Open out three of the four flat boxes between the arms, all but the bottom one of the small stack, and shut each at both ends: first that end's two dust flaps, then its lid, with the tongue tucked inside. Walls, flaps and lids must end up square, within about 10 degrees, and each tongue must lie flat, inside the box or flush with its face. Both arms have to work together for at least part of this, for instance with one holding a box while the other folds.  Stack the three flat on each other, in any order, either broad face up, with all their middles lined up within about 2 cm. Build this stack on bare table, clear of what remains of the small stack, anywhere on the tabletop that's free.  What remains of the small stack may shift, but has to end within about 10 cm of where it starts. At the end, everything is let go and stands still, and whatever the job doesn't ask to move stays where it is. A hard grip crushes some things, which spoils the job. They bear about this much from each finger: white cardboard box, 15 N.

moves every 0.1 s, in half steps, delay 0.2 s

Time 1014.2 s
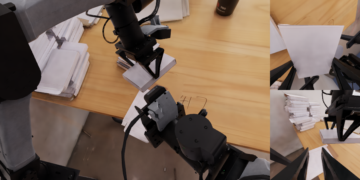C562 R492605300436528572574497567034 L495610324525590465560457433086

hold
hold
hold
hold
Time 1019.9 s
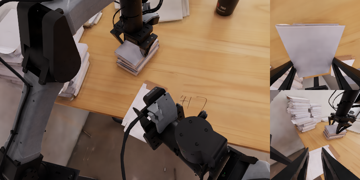C562 R492605299436527572574498567034 L485622354495600492579500439085

L497506502
L497508502
L497510502
L497512502
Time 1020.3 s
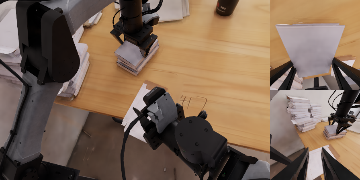C562 R492605299436527572574498567034 L485622354495600493579500439085

L497514502
L496514500
L496514500
L496514500
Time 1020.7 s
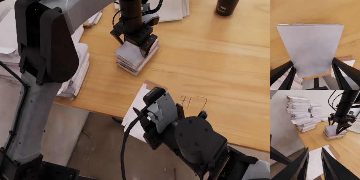C562 R492605299436527572574498567034 L485622354496600493579500439085

L496514500
L496514500
L496514500
L496512500
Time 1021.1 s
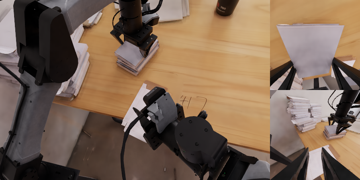C562 R492605299436527572574498567034 L485622354496600493579499439085

L496512500
L496512500
L497510499
L497510499
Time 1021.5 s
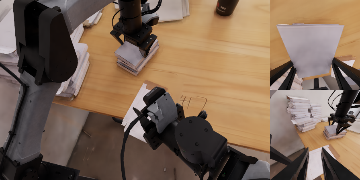C562 R492605299436527572574498567034 L485622354497600493579498439085

L498510501
L498510501
L498510501
L498510501
L498510501
L498508501
L498508501
L498508501
L498508501
L498506501
L498506501
L498506501
L498506501
L498506501
L498506501
L498504501
L498506501
L497506499
L497504499
L497506499
L497508499
L497512499
L497512499
L497514499
L497516499
L499518498
L497520499
L496520498
L496518498
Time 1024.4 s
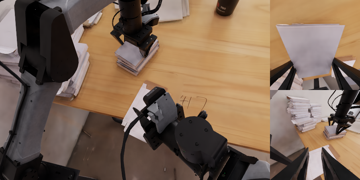C562 R492605299436527572574498567034 L485623354497600493579498439085

L498516497
L496514498
L496514498
L496514498
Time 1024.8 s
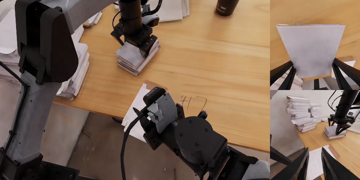C562 R492605299436527572574498567034 L485624354497600492579498439086

L496514498
L496514498
L496514498
L496514498
L496514498
L496514498
L496514498
L496510498
L496504498
L496502498
L497500499
L497500499499500503514
L497500499499500503512
L500492500500500500507
L501482502
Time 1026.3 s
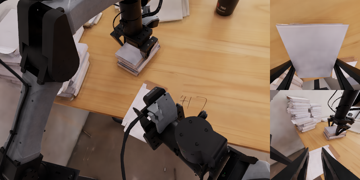C562 R492605299436527572574498567034 L485625354496600491579498438094

L501482502
L501482502
L501484502
L501484502
L502484503
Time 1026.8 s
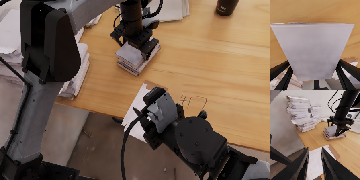C562 R492605299436527572574498567034 L485626354495599491579498438097

L502486503
L504486502
L504490500
L504490500
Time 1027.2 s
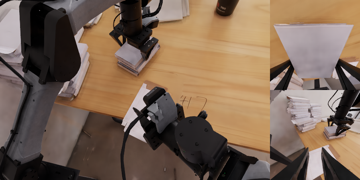C562 R492605299436527572574498567034 L485625354494599491579499438097

L504492500
L503492501
L503492501
L502492499
L502492499
L502492499
L502492499
L502492499
L502494499
L500496500
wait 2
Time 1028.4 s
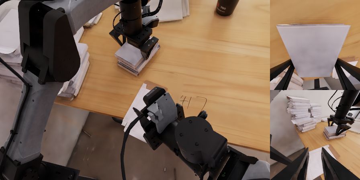C562 R492605299436527572574498567034 L485624354495600492579499438097

L499504498
L499504498
L499504498
L499504498
L499504498
L499504498
L502504496
L504504495
L504508495
L504512495
L504518495
L506518498
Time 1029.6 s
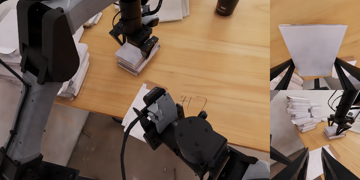C562 R492605299436527572574498567034 L485624354495600492579499438097

L506520498
L506520498
L503524498
L503530498
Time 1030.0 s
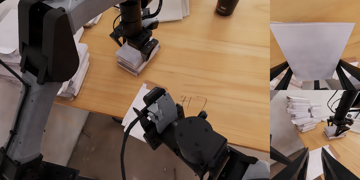C562 R492605299436527572574498567034 L485626354496600491579498438097

L503530498
L502534499
L499538498
L497538499502500506500
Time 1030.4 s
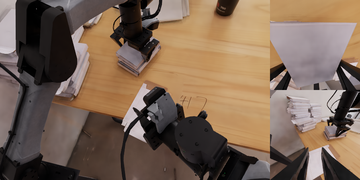C562 R492605299436527572574498567034 L486627353498600492579496439097

L496540498500500507500
L494544499499500510500
L494546499499500510500
L493548500499500510500
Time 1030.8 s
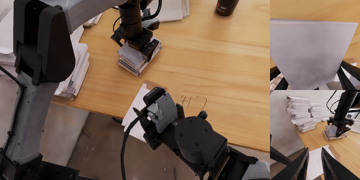C562 R492605299436527572574498567034 L486627353500600492579495439097

L492542498498500511500
L496536498498500508500
L496534498498500508500
L496534498498500508500
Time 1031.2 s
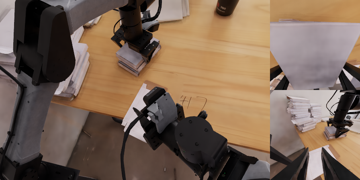C562 R492605299436527572574498567034 L486629354499600493579496439097

L496532498498500508500
L496532498498500508500
L495530496497498507500
L497522495496498505500
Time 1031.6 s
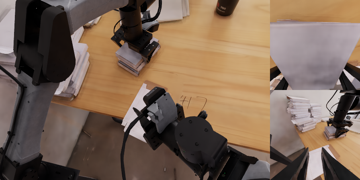C562 R492605299436527572574498567034 L485630354498600494579498438097

L498514497
L498514497
L498514497
L498512497
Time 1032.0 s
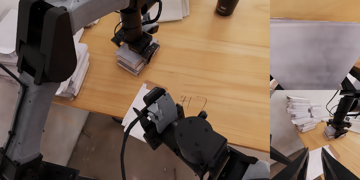C562 R492605299436527572574498567034 L485631354497600493579498439097

L498512497
L504492500
L506486501
L506486501
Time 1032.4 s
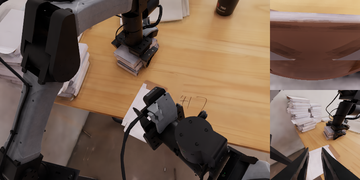C562 R492605299436527572574498567034 L484635354494599491579500439097

L506484501
L506486501
L506486501
L506488501
L506488501
L504488500
L506490501
L506490501
L506490501
L504490500
L503490501
L503490501
L503490501
L503490501
L503492501
L503492501
L503492501
L503492501
L503492501
L503492501
L503492501
L501492502
L499494503
L499494503
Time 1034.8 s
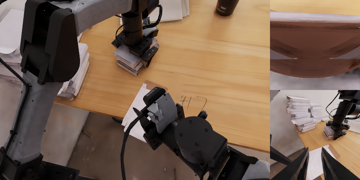C562 R492605299436527572574498567034 L485635353495599491580498439097

L499496503
hold
hold
hold
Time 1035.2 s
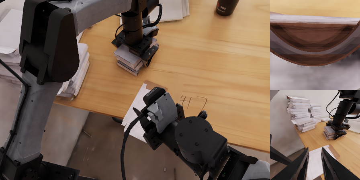C562 R492605299436527572574498567034 L485634354496600492580498439097

L499498503501500502495
L499498503501500502495
L501500502501500502495
L501500502502500499495
L501500502502500499495
L500498500500500500495
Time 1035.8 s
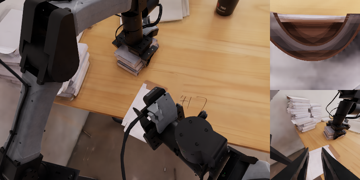C562 R492605299436527572574498567034 L485634354496600492580498439091

L500500500500500500495
hold
hold
hold
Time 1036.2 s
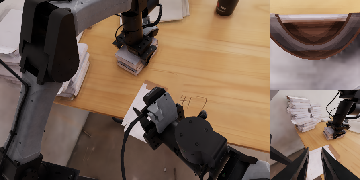C562 R492605299436527572574498567034 L485634354496600492580498439087

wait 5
L500500500500500500495
L500500500500500500507
hold
hold
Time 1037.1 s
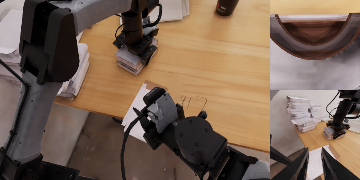C562 R492605299436527572574498567034 L485634354496600492580498439087

hold
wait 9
L500500500500500500514
L500500500500500500512
L500500500500500500507
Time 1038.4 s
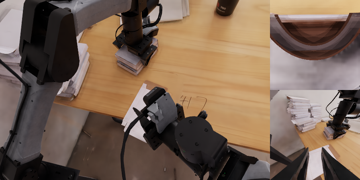C562 R492605299436527572574498567034 L485634354496600492580498439089

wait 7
L500494500
L500488500
L500476500
L502464503
L503452505
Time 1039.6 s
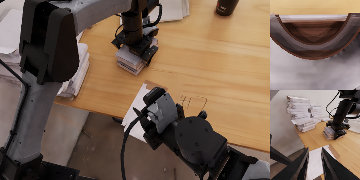C562 R492605299436527572574498567034 L485634353495599491580498439097

L504446507
L503446505
L503446505
L503452505
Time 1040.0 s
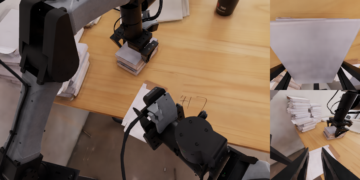C562 R492605299436527572574498567034 L485626354495600491580498439097

L503458505
L502480503
L501504502
L499518498
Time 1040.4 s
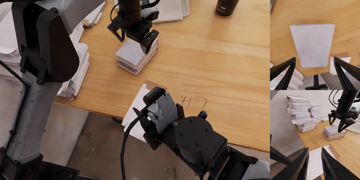C562 R492605299436527572574498567034 L485617354497600494579499439097

L499518498
L498520497495500503500
L498520497495500503500
L498520497495500503500
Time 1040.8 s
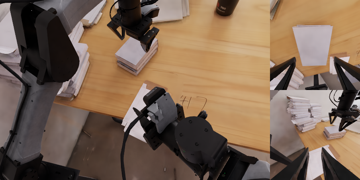C562 R492605299436527572574498567034 L486616355498600494579499439097

L498520497
L499520498
L499518498
L499510498
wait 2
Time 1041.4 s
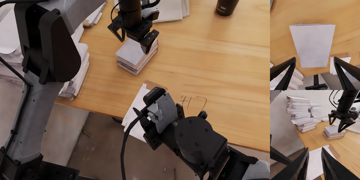C562 R492605299436527572574498567034 L485618354496600492579498439097

hold
R511506521498498497500
R521510541495498496500
R531514563494498494500
R529514576495496496500
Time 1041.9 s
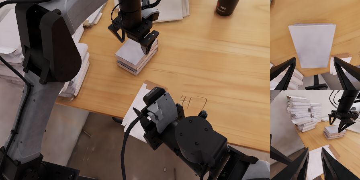C562 R493606300436529571574499567034 L485618354496600492579498439097

R522516572495494496500
R519526568495492496500
R518530569497490495500
R517530568497490495500
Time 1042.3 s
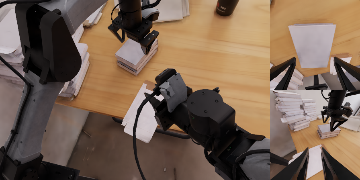C562 R499608311438532571575500566034 L485618354496600492579498439097

R515530569497490495500
R514532571497492495500
R513536570497492495500
R512540564494492494500
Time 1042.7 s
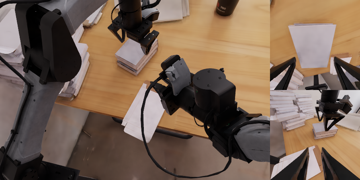C562 R504613324437536569574500567034 L485618354496600492579498439097

R510540557495492496500
R507534552498494497500
R506532543498494497500
R505526537498496497500
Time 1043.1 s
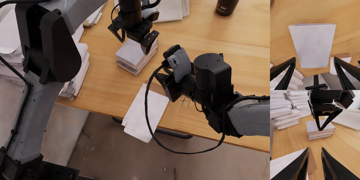C562 R506618332437539567573501568034 L485618354496600492579498439097

R506524532
R505522527498498497500
R504524526
R504522526498498497500
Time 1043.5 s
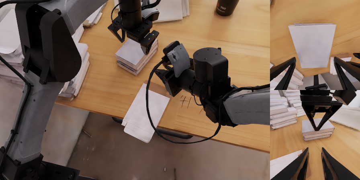C562 R506621336437540566573501569034 L485618354496600492579498439097

R507524526497498495500
R509524525495498496500
R507520522
R505516516
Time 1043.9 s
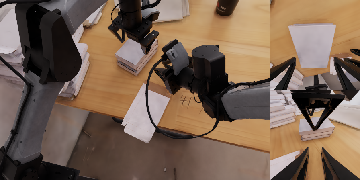C562 R506623339437542565572501569034 L485618354496600492579498439097

R503514512
R505514511
R505514511
R505514511
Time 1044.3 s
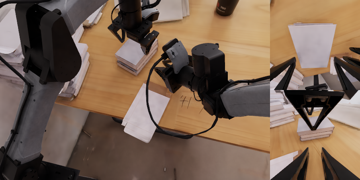C562 R506623340437542565572502569034 L485618354496600492579498439097

R505512508
R503508505
hold
hold
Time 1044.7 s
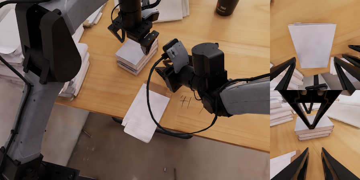C562 R507625341437543564572502569034 L485618354496600492579498439097

hold
hold
R509484492500500500518 L490480488507500496500
R516468485500500500518 L481462474512500493500
R530440469503500501524 L463434450519500488500
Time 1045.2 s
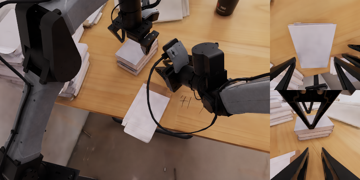C562 R507625341437544564572502570038 L485619354496600492579498439097

R539410454507500503516 L453416433522500486500
R542404450509500504524 L450426428519500488500
R539420449507498503517 L455448436515500490500
R534446450503498501508 L461472446510500494500
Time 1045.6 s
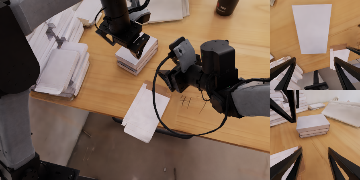C562 R513617337437544565572502569075 L477607342503600502579499439097

R524468459 L475492464505500497500
R517476468503498501516 L480492472505500497500
R512484471500498500516 L483492477507500496500
R512486471500498500507 L482490476507500496500
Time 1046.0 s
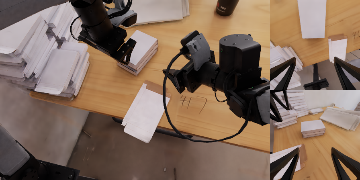C562 R517610333437543565572501569091 L471603334506600507579499439097

R512484474 L488488481507500496500
R511484476 L491492486505500497500
R511488476 L494496490
R509488477 L495498492503500498500
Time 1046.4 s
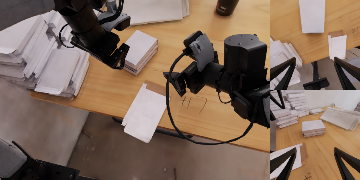C562 R518609331437543564572501570098 L468601330508599509579499439097

R508488476 L495496492
R508488476 L495496492
R508490479 L496496493503500498500
R507490481
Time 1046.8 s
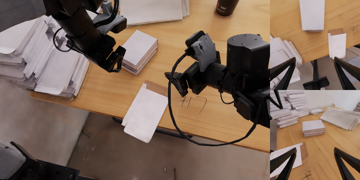C562 R519609330437543564572501570098 L466600327509599511579499439097

R507492481
R504492481 L503504505
R504492481 L503504505
R503492486 L502504503
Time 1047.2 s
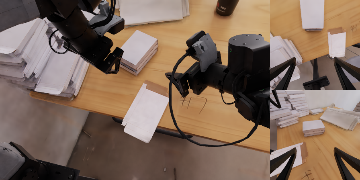C562 R519608330437543564572501570098 L466600327510599512579499439097

R502498492 L502502503
R500502496
R501502497
hold
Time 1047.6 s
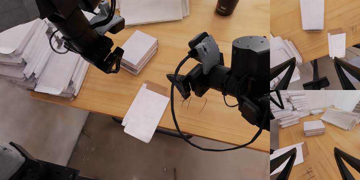C562 R520607328437543564572501570098 L466600327510599512579499439097

hold
hold
hold
hold
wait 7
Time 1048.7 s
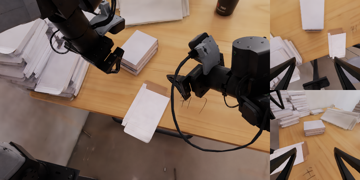C562 R520607328437543564572501570098 L466600327509599511579499439097

hold
hold
hold
hold
